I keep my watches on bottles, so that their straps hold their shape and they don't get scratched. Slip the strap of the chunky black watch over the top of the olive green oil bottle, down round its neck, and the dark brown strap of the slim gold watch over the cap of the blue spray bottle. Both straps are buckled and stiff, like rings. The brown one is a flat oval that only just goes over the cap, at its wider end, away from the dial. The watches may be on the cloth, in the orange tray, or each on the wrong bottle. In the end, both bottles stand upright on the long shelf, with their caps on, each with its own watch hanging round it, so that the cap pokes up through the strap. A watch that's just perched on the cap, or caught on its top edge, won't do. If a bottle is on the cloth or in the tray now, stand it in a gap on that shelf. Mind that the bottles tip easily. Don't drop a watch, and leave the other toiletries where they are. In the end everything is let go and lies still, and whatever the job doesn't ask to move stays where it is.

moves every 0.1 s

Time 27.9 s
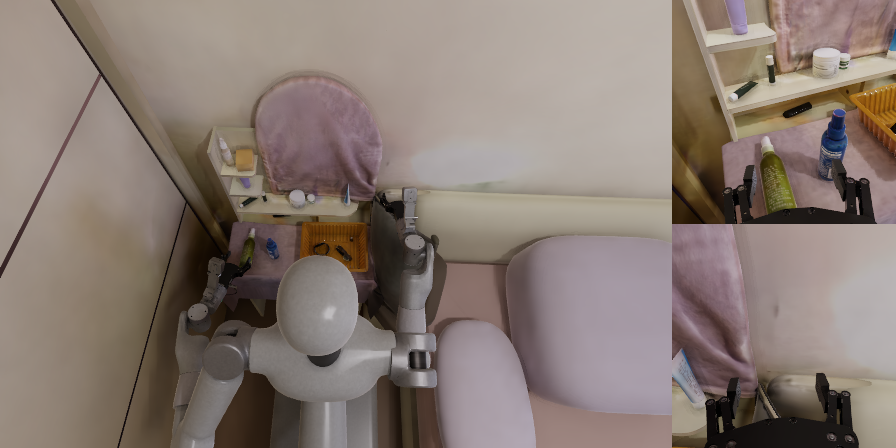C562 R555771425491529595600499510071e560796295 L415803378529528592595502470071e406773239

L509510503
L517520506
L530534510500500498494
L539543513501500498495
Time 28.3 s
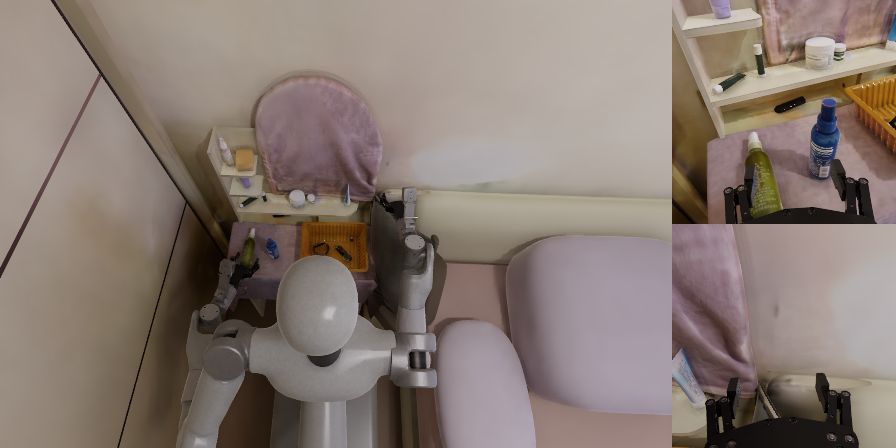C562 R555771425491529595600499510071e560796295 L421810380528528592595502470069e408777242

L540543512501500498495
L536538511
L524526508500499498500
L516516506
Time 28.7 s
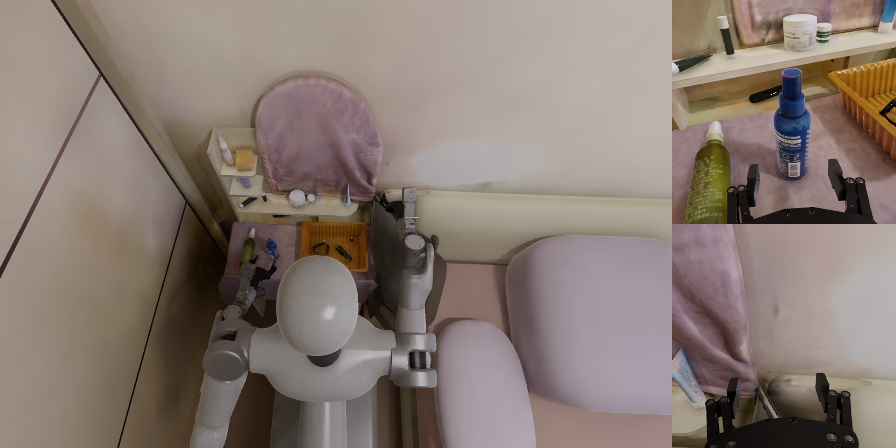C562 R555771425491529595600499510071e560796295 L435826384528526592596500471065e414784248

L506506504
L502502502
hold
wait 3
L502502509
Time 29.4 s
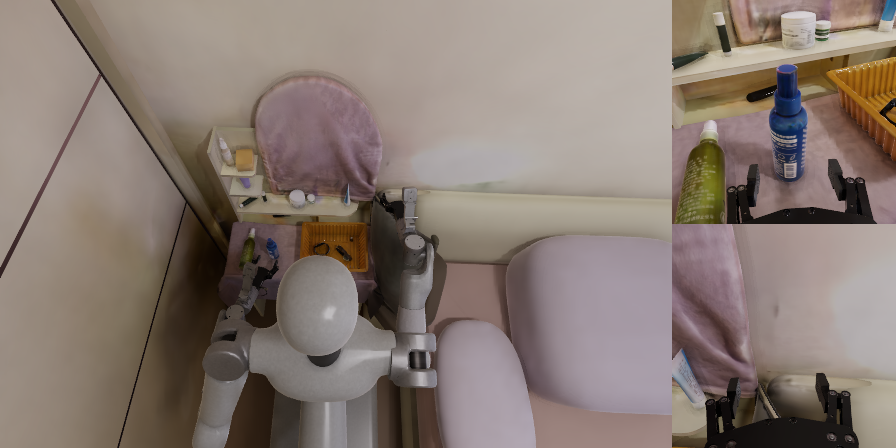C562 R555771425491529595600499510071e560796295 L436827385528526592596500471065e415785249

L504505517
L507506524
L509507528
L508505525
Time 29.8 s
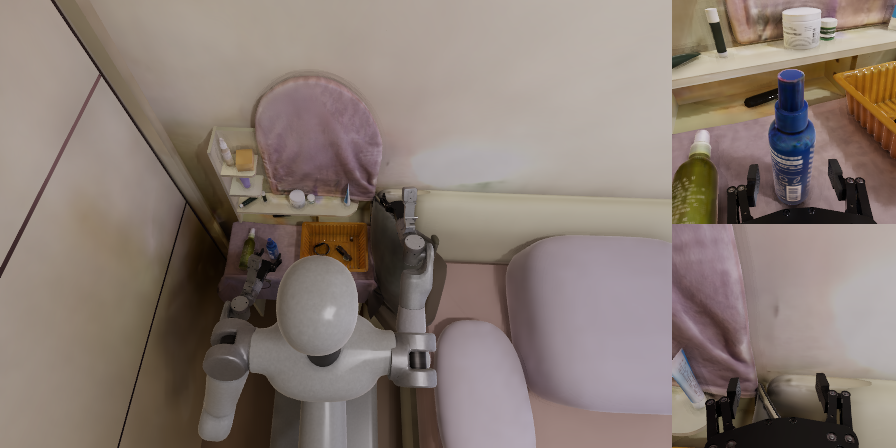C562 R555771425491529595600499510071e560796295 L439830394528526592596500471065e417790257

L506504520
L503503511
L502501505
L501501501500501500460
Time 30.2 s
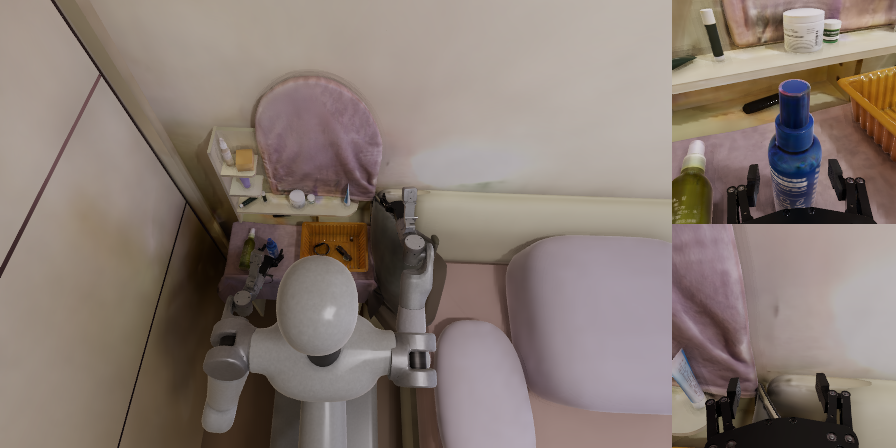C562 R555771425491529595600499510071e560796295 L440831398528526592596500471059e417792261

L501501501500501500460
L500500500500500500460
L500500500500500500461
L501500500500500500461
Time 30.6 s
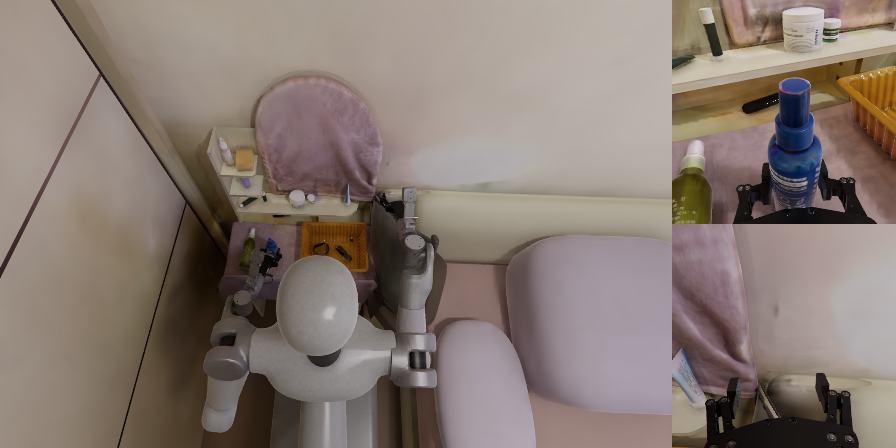C562 R555771425491529595600499510071e560796295 L440831398529526592596500470041e417792261

L501500500500500500461
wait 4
L500495499
L500490499
L499475500
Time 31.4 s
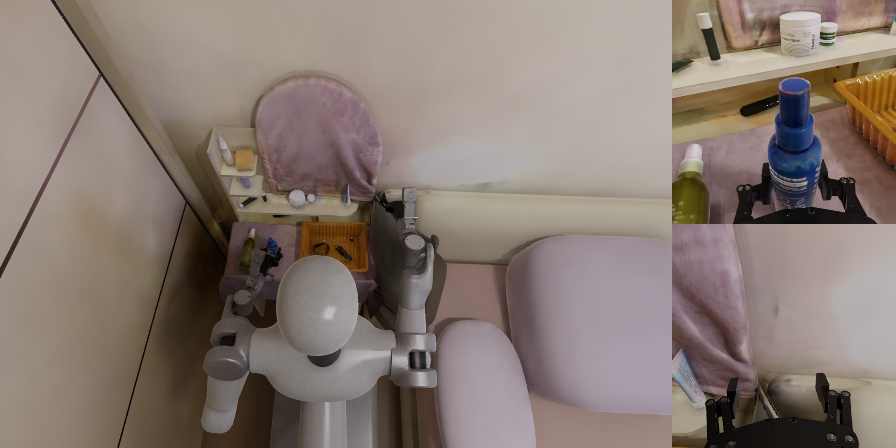C562 R555771425491529595600499510071e560796295 L441829398529526592595500470041e417792261

L497464500
L500454513
L503452526
L506451543
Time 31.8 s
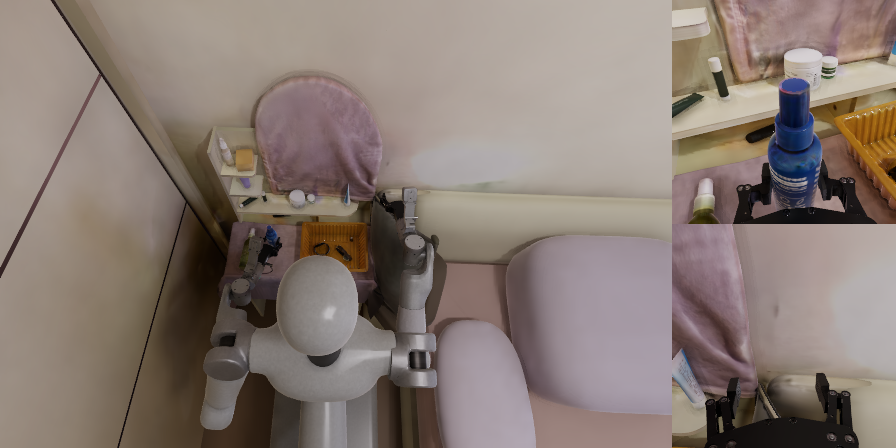C562 R555771425491529595600499510071e560796295 L441813405529528592596500470041e416793266

L507456552
L509467559
L509476563
L508486559
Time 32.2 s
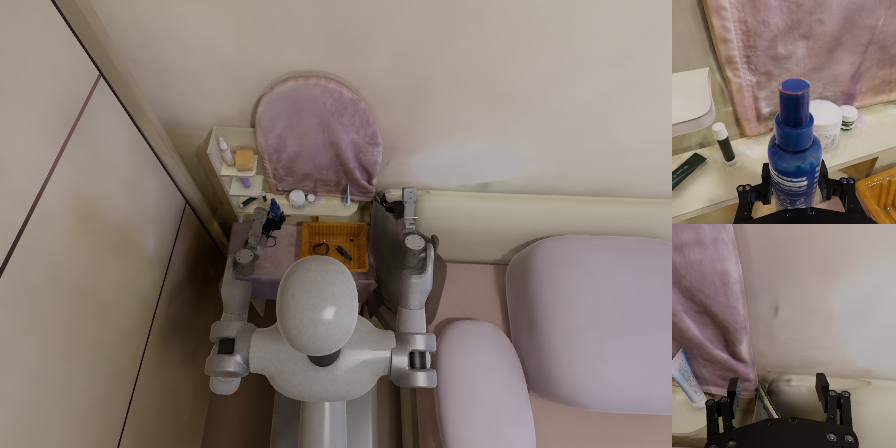C562 R555771425491529595600499510071e560796295 L445804424529527592595500470041e417796285

L506491553
L504497536
L503497523
L501499511
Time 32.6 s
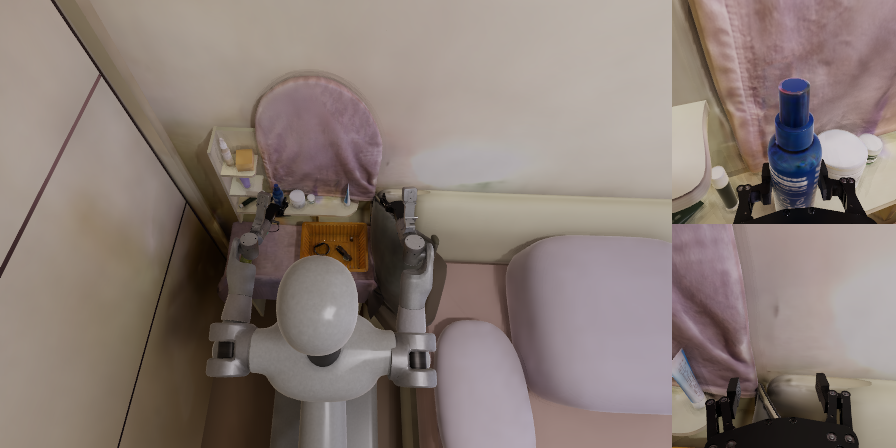C562 R555771425491529595600499510071e560796295 L446802440528526592596500471041e420795301

L500498504
L500498501
L500498501
L500498501
L499498501
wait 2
L499503500
L499507500499500499490
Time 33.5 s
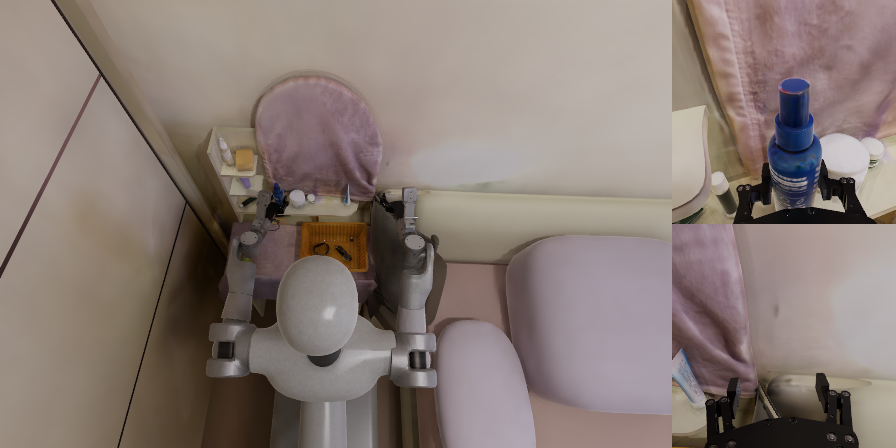C562 R555771425491529595600499510071e560796295 L447802441529526592595500470041e420795301

L499509499
L499509499
L500508499
L500510499499500499490
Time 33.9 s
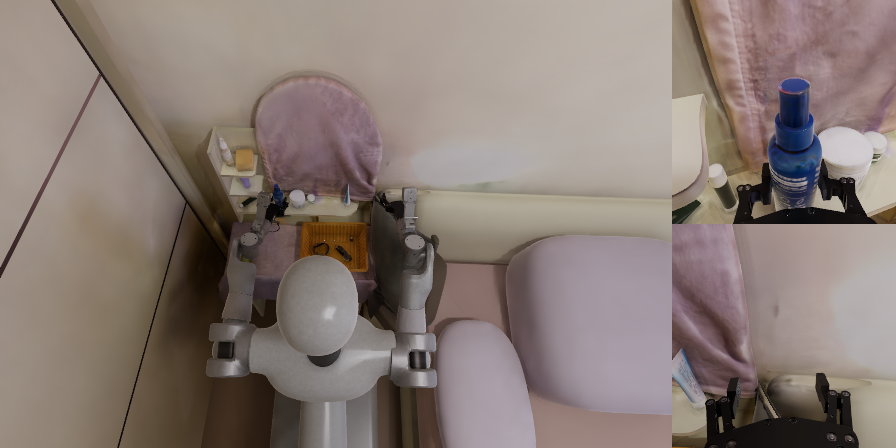C562 R555771425491529595600499510071e560796295 L446805441529526592596499470041e420795301

L500507499
L500504499
hold
L500502499
L500502499
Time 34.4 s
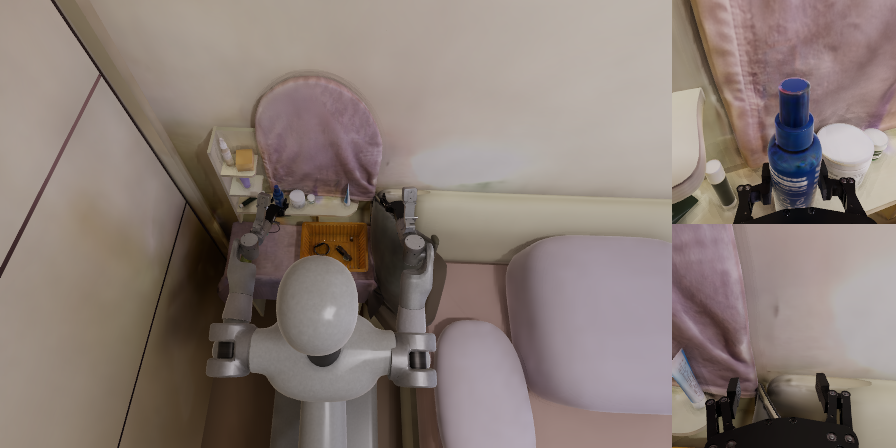C562 R555771425491529595600499510071e560796295 L446806441529526592595499470041e420795301

hold
hold
L500500500499500500514
L500500500500500500514
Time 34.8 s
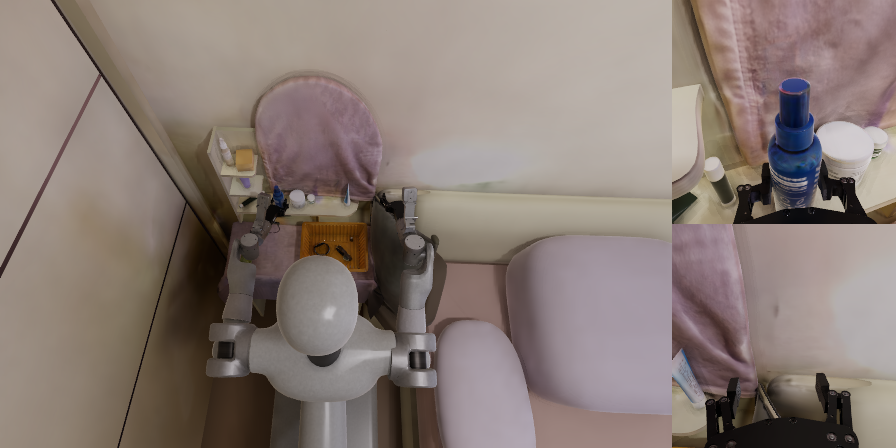C562 R555771425491529595600499510071e560796295 L446807441529527592595498470045e420795301

L500499500500500500513
hold
hold
hold
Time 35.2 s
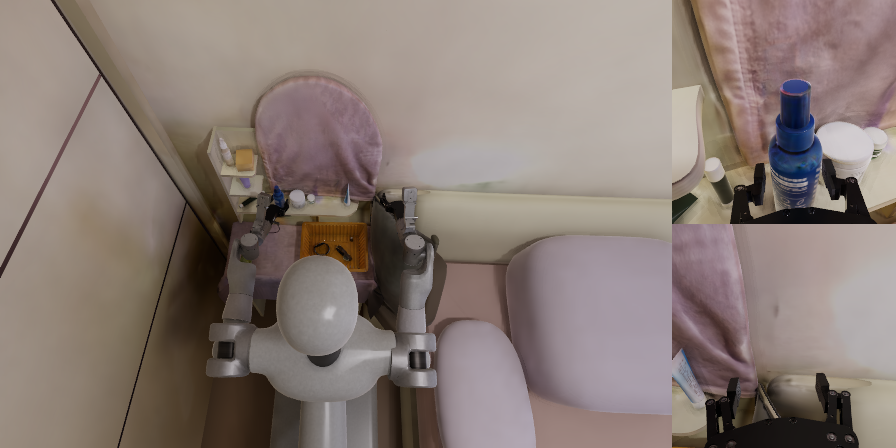C562 R555771425491529595600499510071e560796295 L446807441529527592595498470054e420795300

hold
L497497491
L494495481
L490493468
L488491461
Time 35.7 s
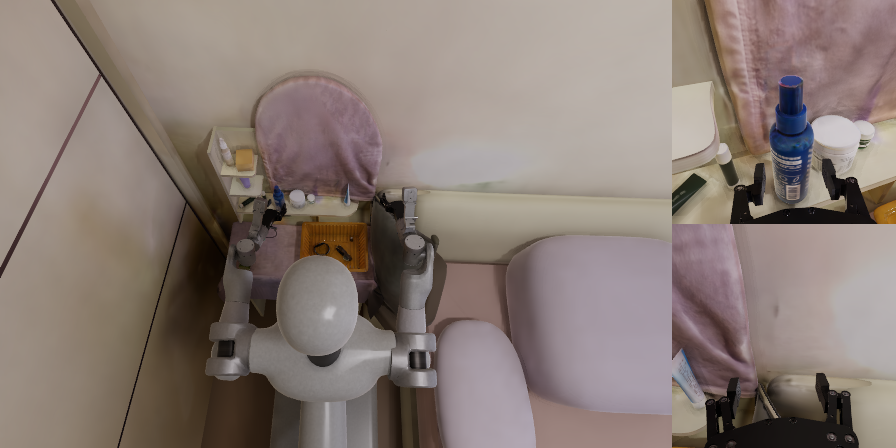C562 R555771425491529595600499510071e560796295 L444804434529527592595498470054e418796295

L490492467
L493495476
L497498488
L498501496
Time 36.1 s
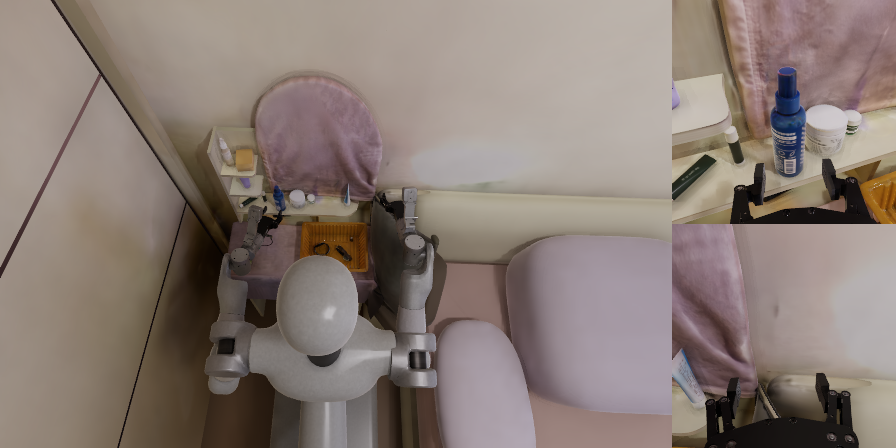C562 R555771425491529595600499510071e560796295 L442801424529527592595498470054e416796285

L499502499
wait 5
R493504495496497498500 L497503496496499501500
R485509491491494497500 L493506493492499502500
R477512487488491495492 L487509489487498503500
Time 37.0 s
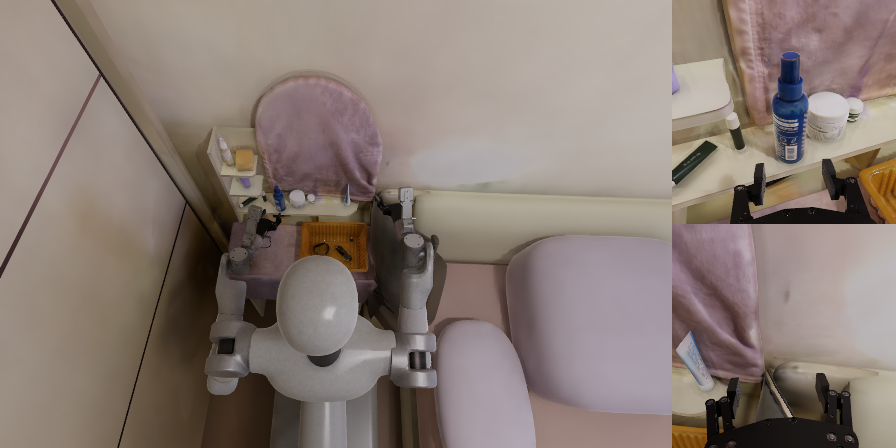C562 R551775422487538591599498515070e563795296 L440804421528536589596497471054e415795285

R474515484486489495492 L484511486484497504500
R477514485488490495492 L484508486484497504506
R482512489490492496500 L484508487484498503506
R486517488489493494494e568464511 L484508488485498504506
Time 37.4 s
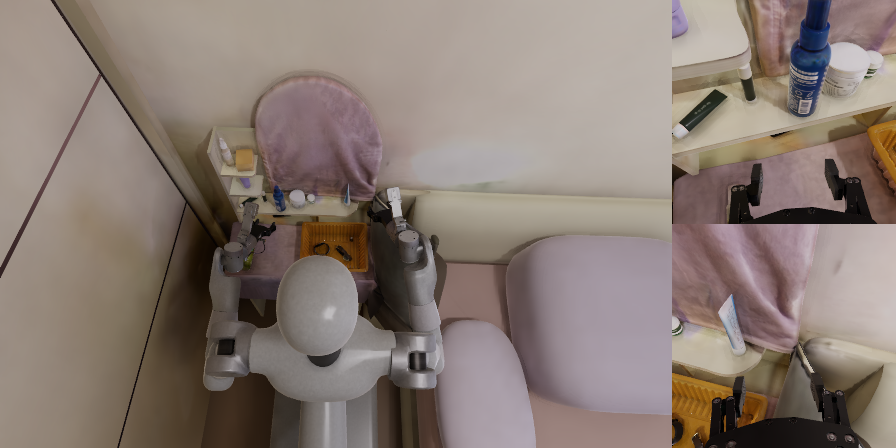C562 R541780417477550583596498528062e574791299 L434809416523556580597495475059e412794288

R486522486487492492495e561460515 L485507489486498504500
R485527483485491492493e549460517 L486507488486497504500
R487526485487491492495 L485508488485497504500
R486524488489491493493 L485510487483498504505
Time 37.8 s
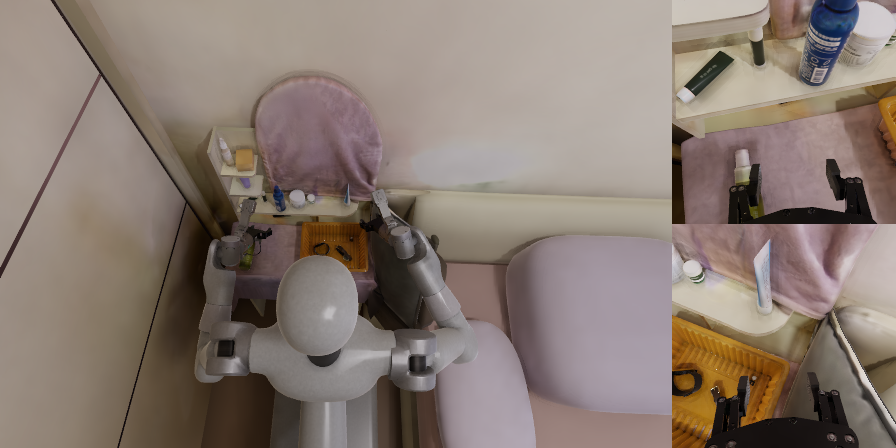C562 R532791410471569566591498542054e593776306 L429813410519572566598494480062e403789294

R484525487488491495495e519471520 L476516481479497507505e427444525
R487525488488491495493e516471520 L470520476474496508507e434438530
R491523491490491494495 L466523472471496509500e444436534
R489523490490491495493 L461523471470495510500e456438536
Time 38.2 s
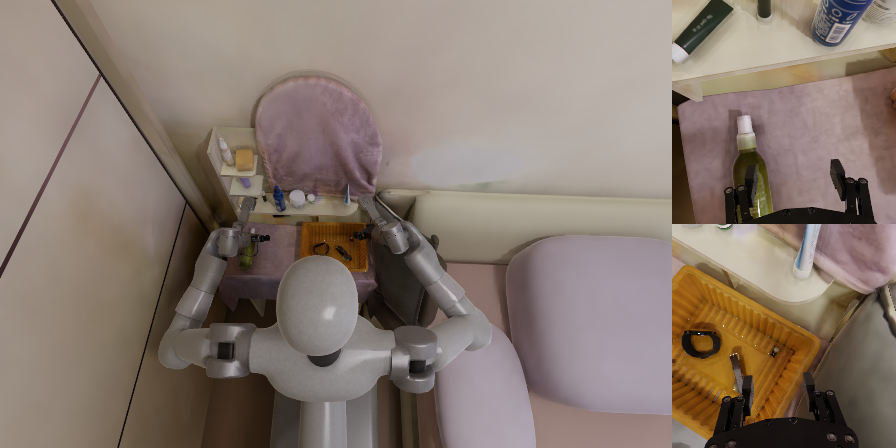C562 R526801404468580551585500553047e598768312 L426818405516585551598493482069e387776301

R488525489489491496495 L459521472470495511500e468442536
R489526489489491496495 L463517477474495510500e479451533
R491525489489492496500 L469511484480496508500e488461528
R492526489489491496500 L480505493489498505500
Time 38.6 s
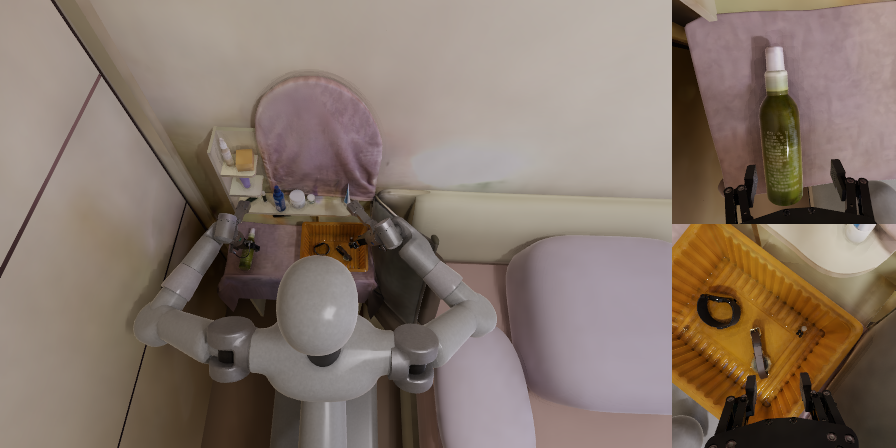C562 R521814398467589530576507564041e598760321 L414826395504599517599498490069e378758313

R492527489490490496500 L490502497494499503500
R494524490491491496500 L496501499497500502500
R494522490491492497500 Le496487505
R496515494494495498500e495483516 Le495485503
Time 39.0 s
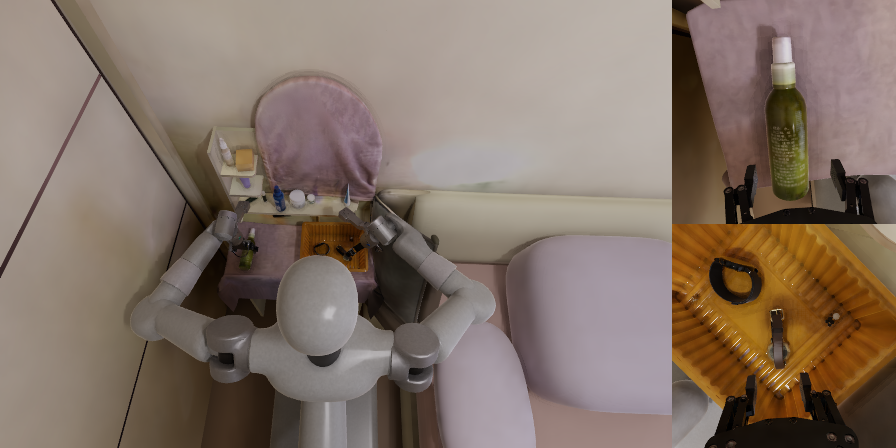C562 R518825393467594514568513572041e595755327 L413827394502599512600499490069e378754316

R498509497496497498500e497482513 L497498501
R501502502 L499499501
R499499502
hold
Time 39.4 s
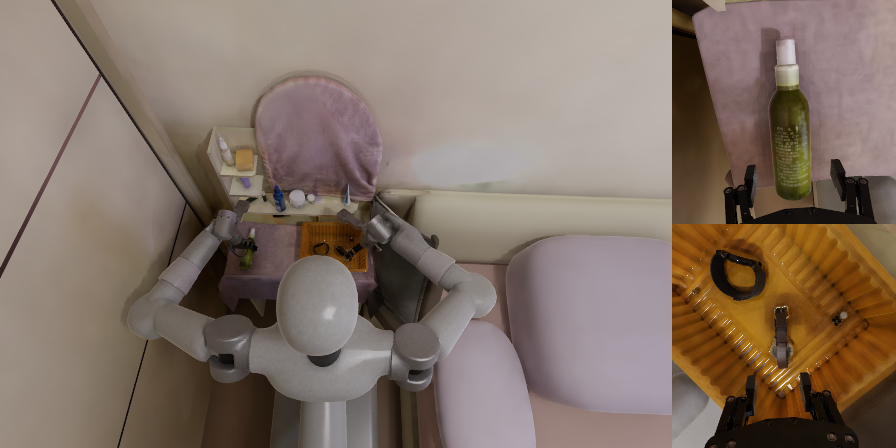C562 R518826392469594511567514573041e594751330 L413826394501599513600500490069e377752316

hold
hold
hold
hold
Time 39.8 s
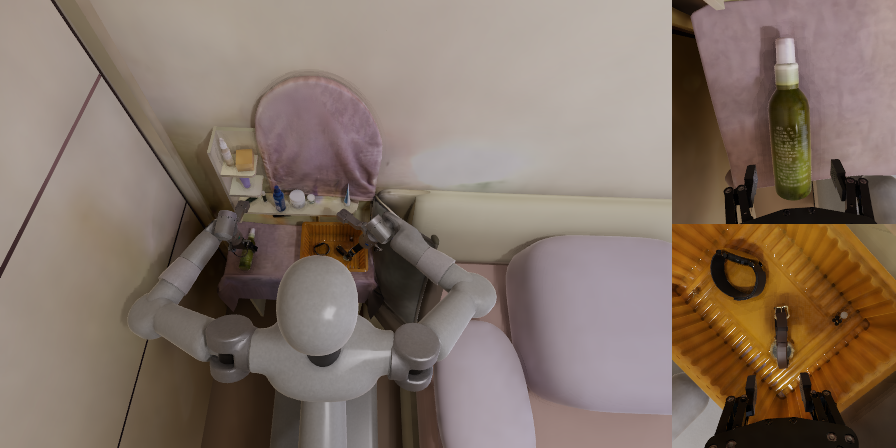C562 R517826392469594511567514573041e594751330 L413826394501599513599500490069e377752316

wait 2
R498507504500499502500
R496513507500497504500
R496521507500497503500
R495525507500498502500e492497509
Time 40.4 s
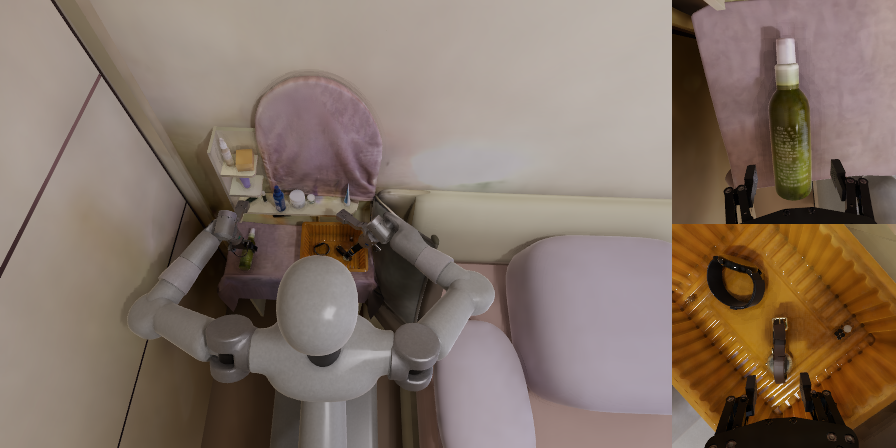C562 R516832395464593510564516575041e593751332 L412826394501599513599500490069e377752316

R495524503e492498508
R498519502
R498513501
R498512499
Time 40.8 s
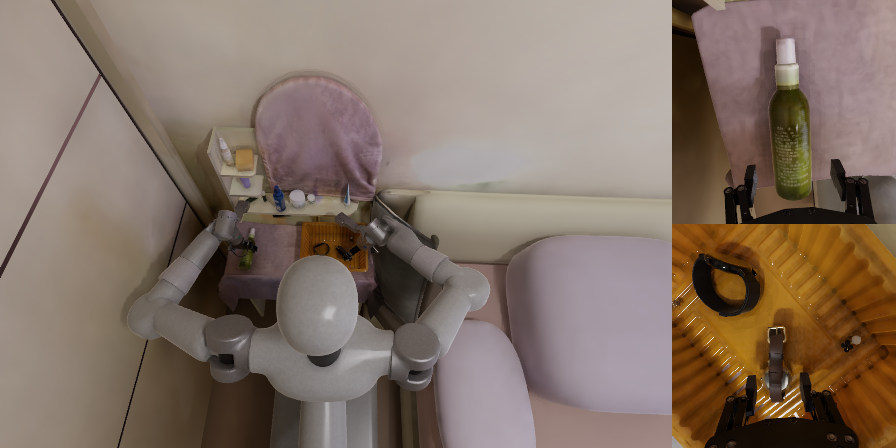C562 R514838396464593510564517575041e590751334 L412826394501599513599500490069e377752316

R498508499
R499505498
R500503499500500500460e500495503
R501502499500500500460e500495502
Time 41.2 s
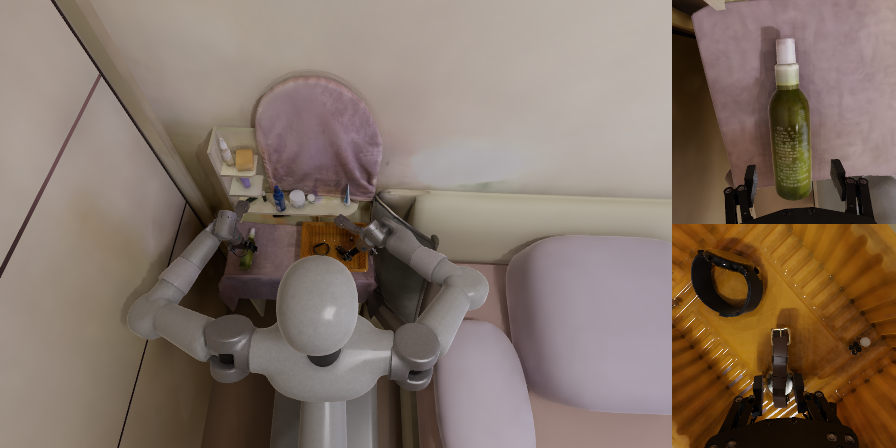C562 R514841395463592510564518575028e589751334 L412826394501599513599500490069e377752316

R502499502500500500472
R501499501500500500490
R501500501500500500490
R500500500500500500490
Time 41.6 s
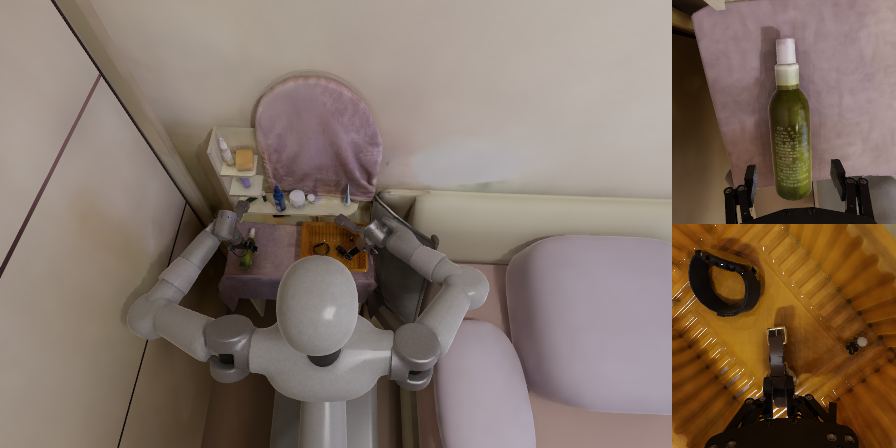C562 R514841396463593510564517575011e590750335 L412826394501599513599500490069e377752316

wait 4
R500495500
R500490500
R500475501
R500463501
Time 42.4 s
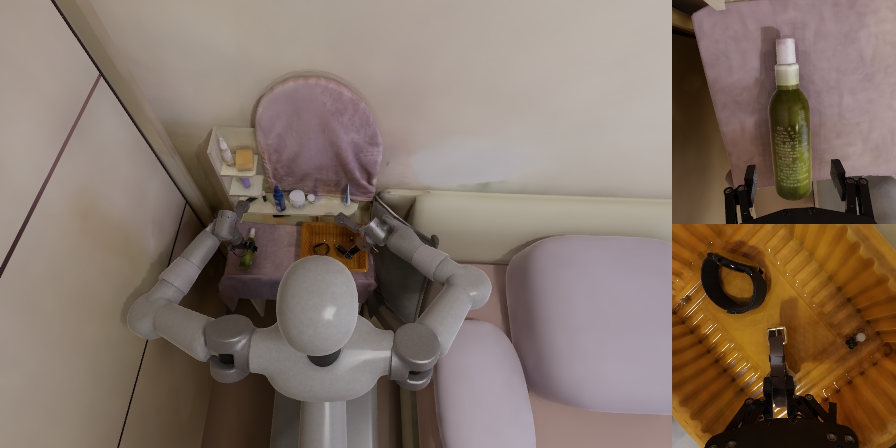C562 R514835395464593509564518575011e591748335 L412826394501599513599500490069e377752316

R499456504
R499455504502500500490e508476502
R487456511512496498490e505477503
R478457519522493496490
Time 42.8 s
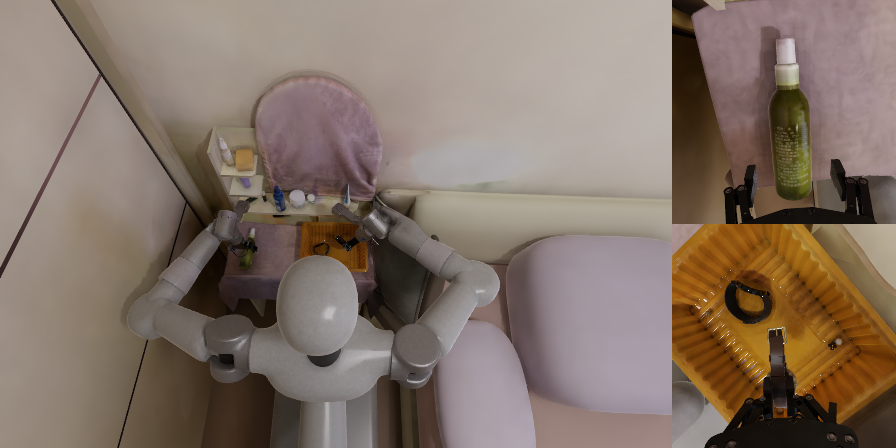C562 R511818398465592518562508578011e593741335 L412826394501599513599500490069e377752316

R467460519526491497490
R464463519527490497490
R463467519526490497490
R463469520526490497490e486491513
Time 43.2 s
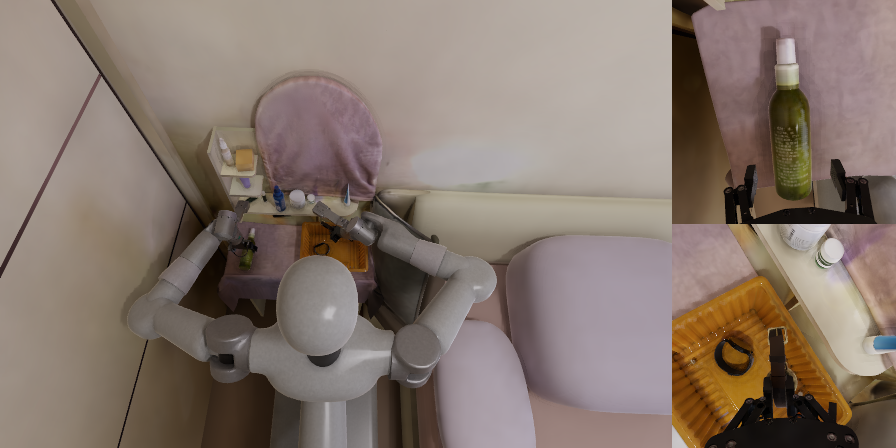C562 R498804407466581548551474582011e590739338 L412826394501599513599500490069e377752316

R464472521526490496490e484491514
R465472522527490495490
R464474523526490496490
R464477523526490496490
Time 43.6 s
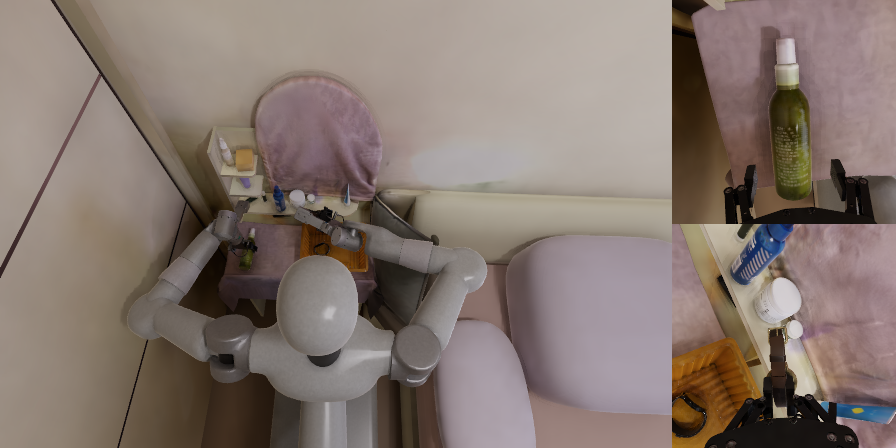C562 R484792417462560571538440571011e583737343 L412826394501599513599500490069e377752316

R465479525526491496490
R465481525526491496490
R465483527526491496490
R465484528526491496490
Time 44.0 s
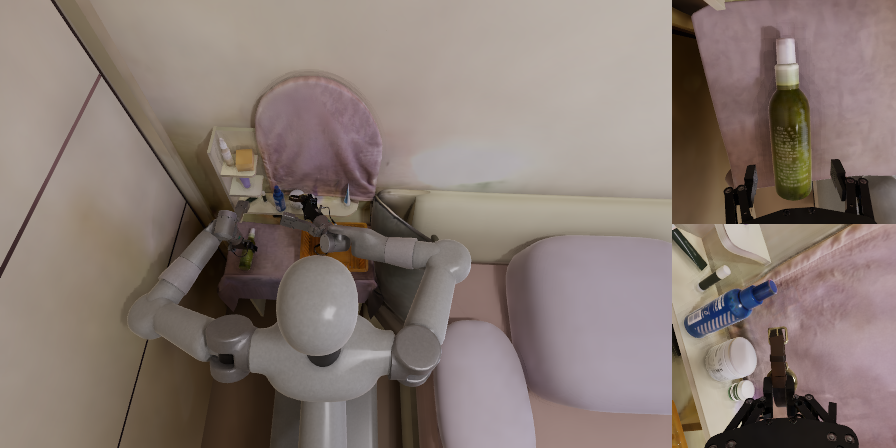C562 R470783429454531583526415546011e573738348 L412826394501599513599500490069e377752316

R465486529526491496490e468511509
R466488529525491495490e465514507
R471495525521493496490
R475496523519494497490
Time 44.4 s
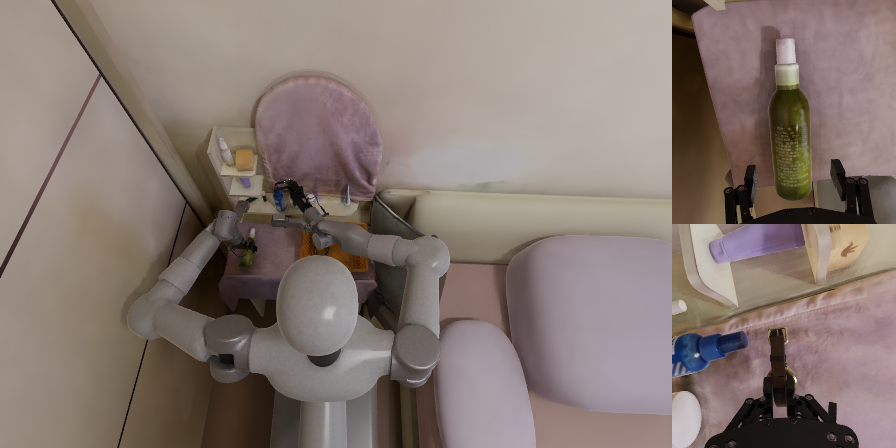C562 R458777440445505583518403517011e560742350 L412826394501599513599500490069e377752316

R482498515512496498490
R489500509507498498490
R494499504504499499490
R498501501
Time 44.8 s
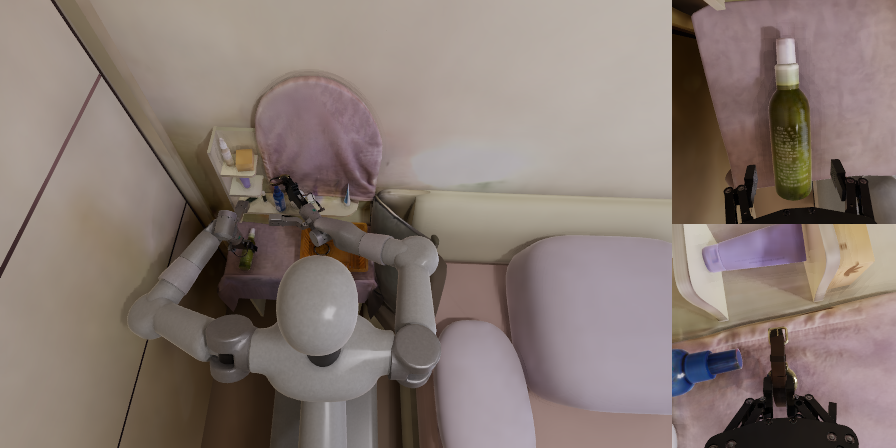C562 R454777444443498582515402508011e554743351 L412826394501599513599500490069e377752316

hold
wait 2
R499507497498499500490
R498513496496499499490
R499519497497499499490
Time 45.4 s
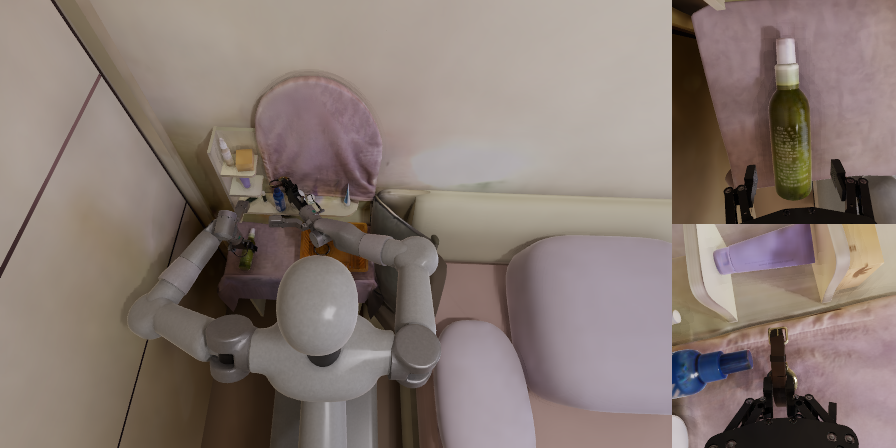C562 R454780443442500581515402511011e554744351 L412826394501599513599500490069e377752316

R500519499
R500515499
R500512499
R500510500
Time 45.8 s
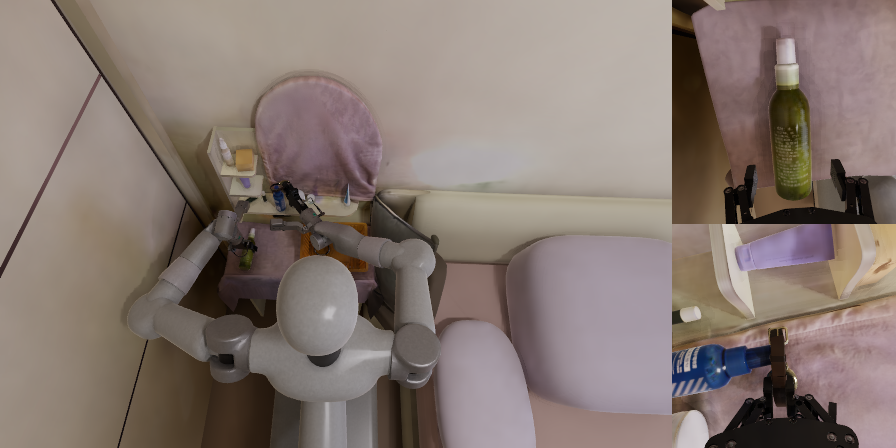C562 R454785442442500581515402511011e552747350 L412826394501599513599500490069e377752316

R501510500e500512496
R500508500e500511496
R502507501
R503506501
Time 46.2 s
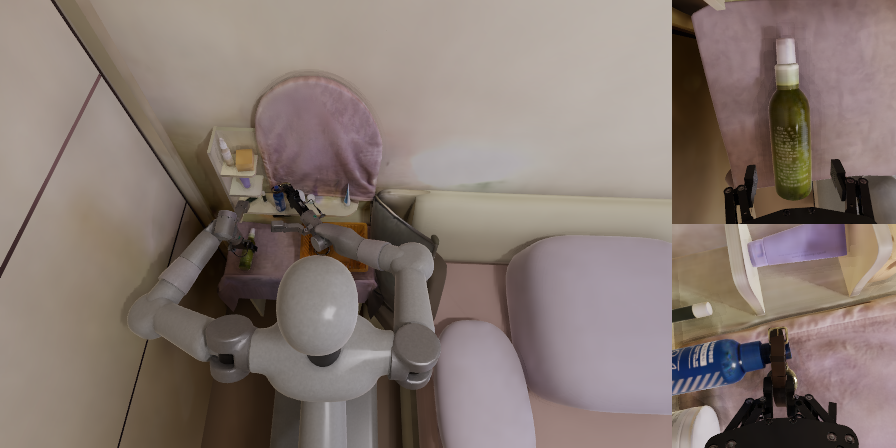C562 R454788442442501581514402511011e552750349 L412826394501599513599500490069e377752316

R502505501
R503506501
R502504501
R501502500
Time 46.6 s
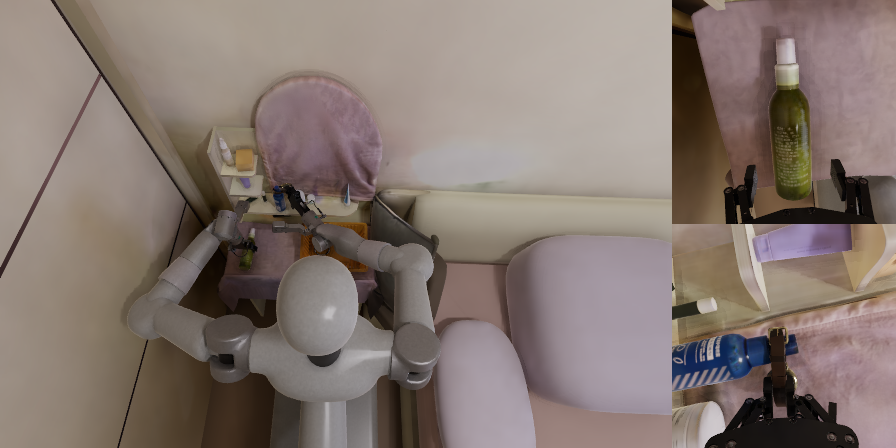C562 R455790443442501581515402511011e552751349 L412826394501599513599500490069e377752316

hold
hold
R500500500500500500514
R500500500500500500512
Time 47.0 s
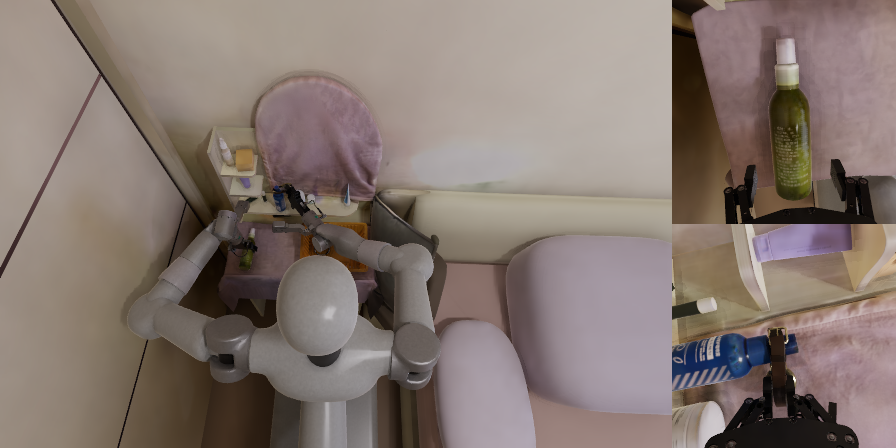C562 R455790443442501581515402511016e552751349 L412826394501599513599500490069e377752316

R500500500500500500510
hold
hold
hold
hold
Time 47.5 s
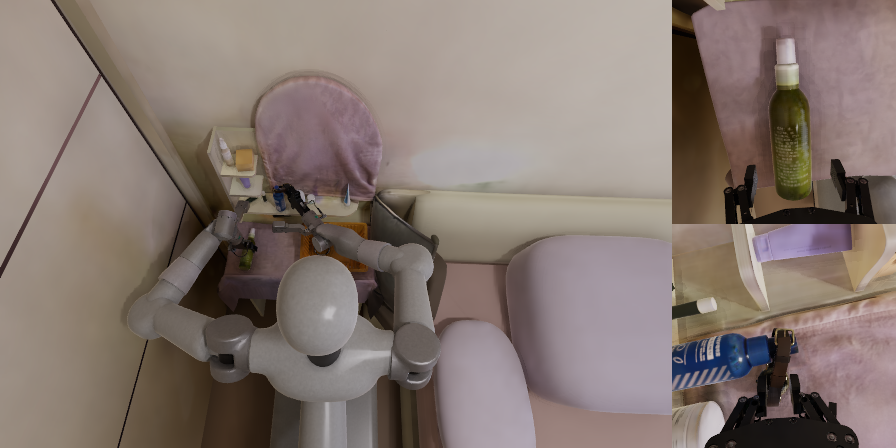C562 R455790443442501581515402511021e552751349 L412826394501599513599500490069e377752316

R504500493
R509500486
R518498475
R524496467
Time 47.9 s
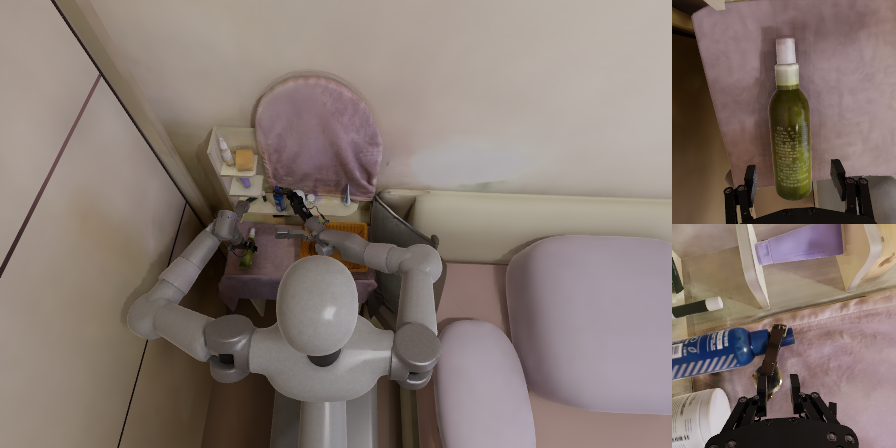C562 R459789435442500581515402511021e559750348 L412826394501599513599500490069e377752316

R522497471
R518498478
R509498488
R504499497e506503497
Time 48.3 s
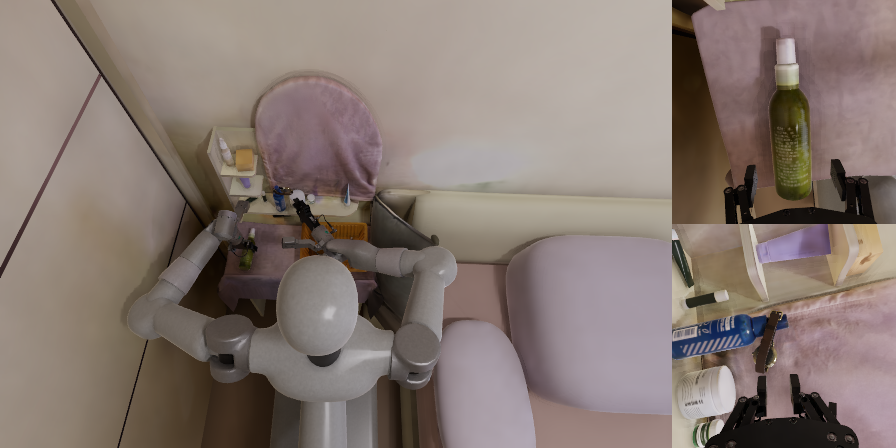C562 R465789427442501581515402511021e568749346 L412826394501599513599500490069e377752316

hold
hold
hold
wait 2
L500508502
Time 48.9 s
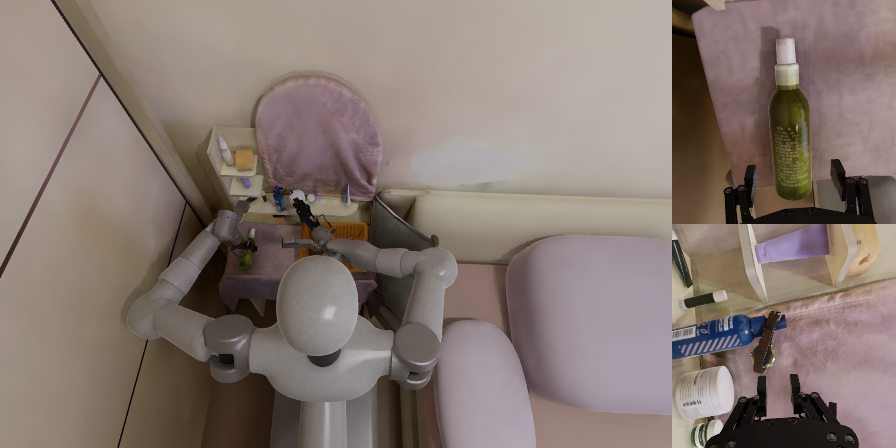C562 R465789427442500581515402511021e568750346 L412827395501599513599500490069e377753316

L500517503501499500500
L502528502
L502533502e506505506
L502528501e504499508
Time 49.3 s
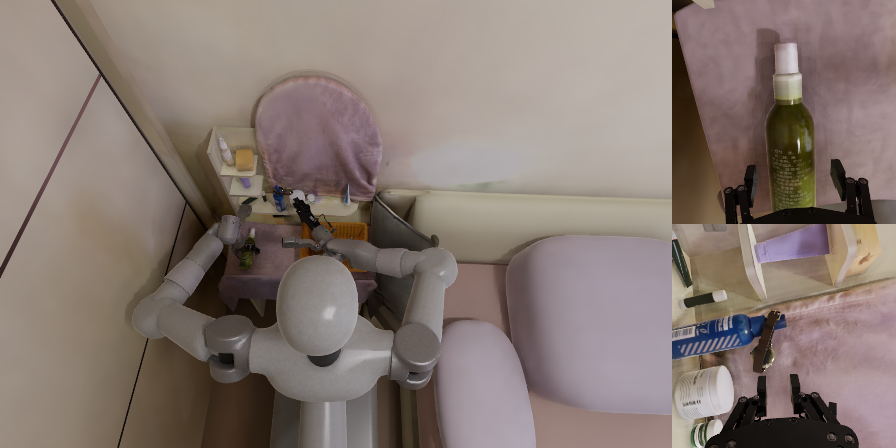C562 R465789427442500581515402511021e569750346 L413837396502599514600500491069e379755317

L499519502
L500511502
L501506500
L500504498499500500460e499494503
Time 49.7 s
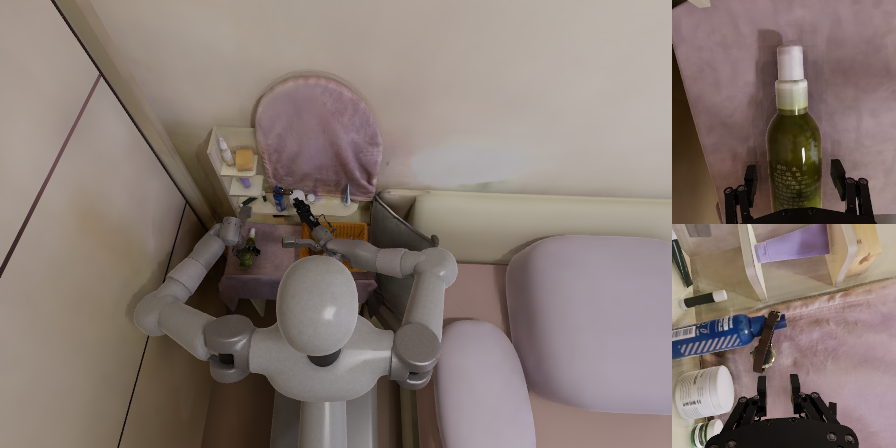C562 R465789427442501581515402511021e569750346 L413841397501599514600500491064e380755319

L500503498499500500460e499494503
L498500501500500500460
L500499501500500500460
L500499501500500500460
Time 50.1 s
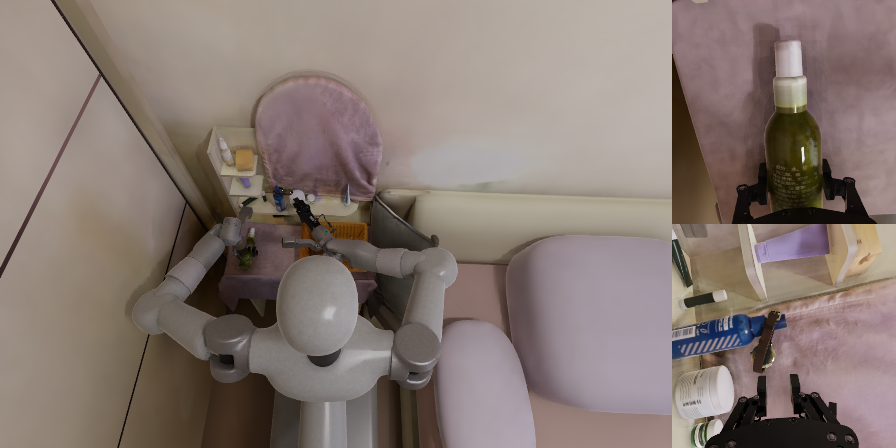C562 R465789427442501581515402511021e569750346 L413841396501599513600500491046e380754319

L501500500500500500460
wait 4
R509496492498502503500 L500494499
R517493485496504505500 L500489497
R532489474493508510500 L500474493
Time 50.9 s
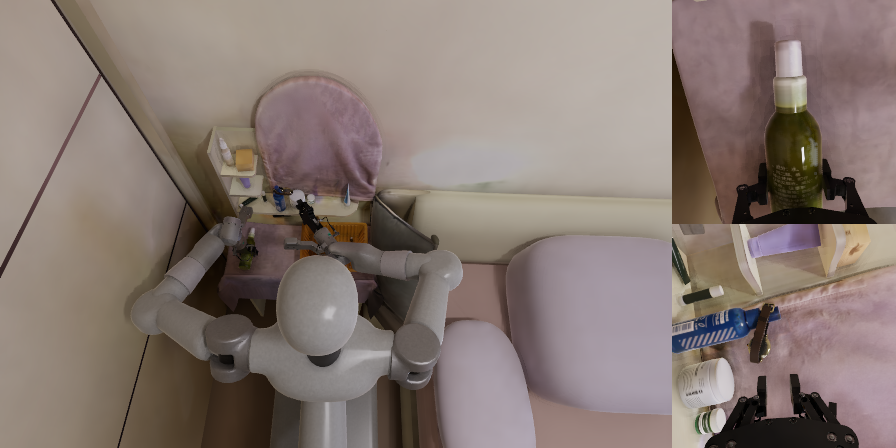C562 R469786423445501584520403514021e574750343 L413838395501599513600500491046e379752318

R543487466491510513500 L500462490501500499490
R550491463490511515500 L521458502513503496490e483478484
R552493464490511515500 L540460513523506493490e485484481
R553499465489511515500 L555465516526508491490
